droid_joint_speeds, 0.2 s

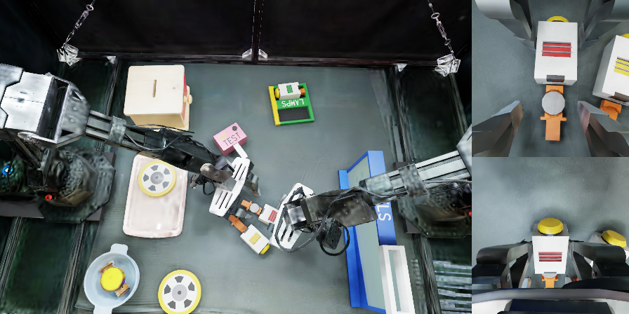R joints 13 15 23 -9 43 -136, -70 -65 24, 7 16 -98, -91 42 1, 40. L joints 2 18 26 -34 20 -127, -37 -1 24, -19 -47 -86, -92 38 0, 53. Camera -201 28 784, 36 2 -93, 4 -100 -1

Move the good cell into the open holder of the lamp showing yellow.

[0.00, 0.00, 0.00, 0.00, 0.00, 0.00, 1.00, 0.00, 0.00, 0.00, 0.00, 0.00, 0.00, 0.16]
